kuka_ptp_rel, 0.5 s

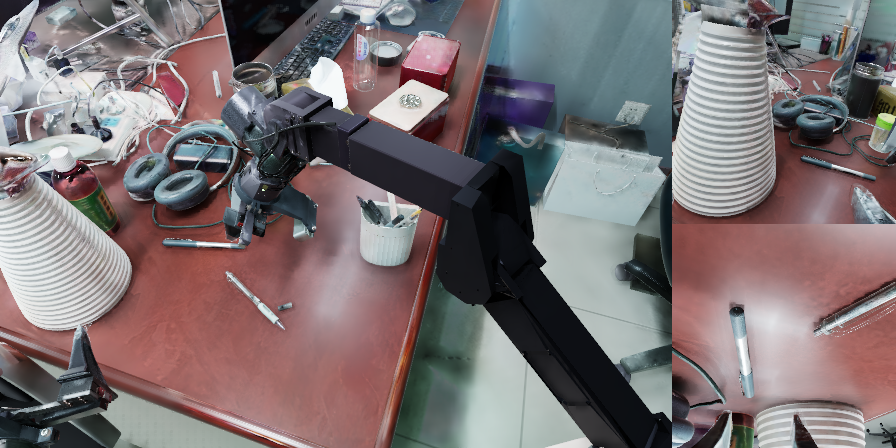R joints 35 146 140 -60 -19 145, 442 84 78, 11 49 -86, -97 26 2, 28. L joints -2 4 1 3 1 -5, 243 286 168, 100 -4 -2, -4 -99 11, 88. Camera -32 36 606, 64 -15 -76, -23 -97 0

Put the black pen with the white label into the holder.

R: PTP_REL {A1 0.02, A2 -0.17, A3 -0.56, A4 0.46, A5 0.09, A6 -0.35}
R: GRIP(28.3)
